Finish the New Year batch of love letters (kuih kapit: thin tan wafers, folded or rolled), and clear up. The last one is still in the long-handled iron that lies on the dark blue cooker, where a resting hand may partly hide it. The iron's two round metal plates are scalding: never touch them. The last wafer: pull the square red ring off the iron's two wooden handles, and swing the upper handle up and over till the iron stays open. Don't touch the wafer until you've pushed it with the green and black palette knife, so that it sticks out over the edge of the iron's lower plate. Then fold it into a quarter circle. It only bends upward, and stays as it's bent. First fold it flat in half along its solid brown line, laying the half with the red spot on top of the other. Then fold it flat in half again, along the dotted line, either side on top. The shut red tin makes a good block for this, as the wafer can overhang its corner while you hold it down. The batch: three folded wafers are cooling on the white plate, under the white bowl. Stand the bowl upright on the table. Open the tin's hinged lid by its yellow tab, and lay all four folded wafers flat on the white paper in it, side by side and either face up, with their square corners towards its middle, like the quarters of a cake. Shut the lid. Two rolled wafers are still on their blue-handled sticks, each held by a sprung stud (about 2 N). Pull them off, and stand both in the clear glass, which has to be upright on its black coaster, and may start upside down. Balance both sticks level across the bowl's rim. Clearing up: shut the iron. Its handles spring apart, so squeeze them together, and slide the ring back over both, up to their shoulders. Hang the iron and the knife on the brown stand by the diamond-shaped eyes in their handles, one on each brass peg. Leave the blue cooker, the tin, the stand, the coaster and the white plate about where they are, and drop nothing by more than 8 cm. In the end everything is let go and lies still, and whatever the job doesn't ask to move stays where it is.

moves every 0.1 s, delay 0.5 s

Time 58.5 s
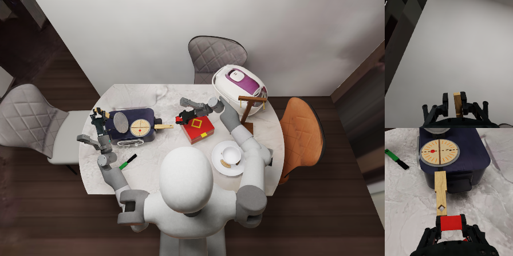C562 R471768404416555497496500600030e569733338 L370724396476455586591458503021e423777272

L508517474495506506500
L507513482491514512500
L505509486488518518500
L505512487486519521500
L508515484485519523500
L511518482485518524500
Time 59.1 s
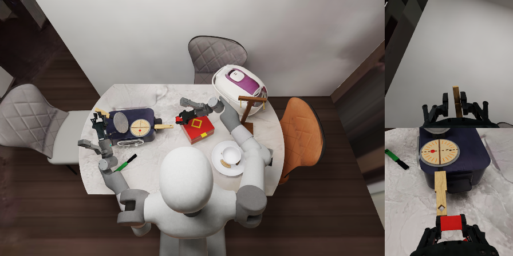C562 R471768404416555497496500600030e569733338 L372727390479455587591459501021e424777267

L515521479486516526500
L518523477488515527500
L524526474489514529500
L528528473490513530500
